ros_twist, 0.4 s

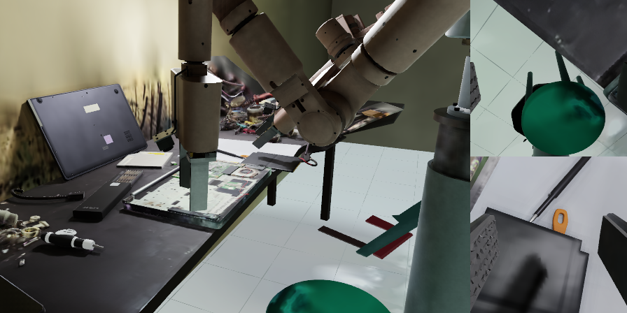R 514 -93 76, 70 -2 -71, 26 -92 29, 58. L 438 413 121, 5 0 -100, 65 -76 3, 82. Camera 141 915 364, 39 -87 -31, -91 -41 0

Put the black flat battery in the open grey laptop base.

right_twist: {linear: {x: -0.058, y: 0.009, z: 0.037}, angular: {x: -0.29, y: -0.32, z: 0.31}}
right_gripper: {position: 0.058}
left_twist: {linear: {x: 0.000, y: 0.000, z: 0.000}, angular: {x: 0.00, y: 0.00, z: 0.00}}
left_gripper: {position: 0.081}
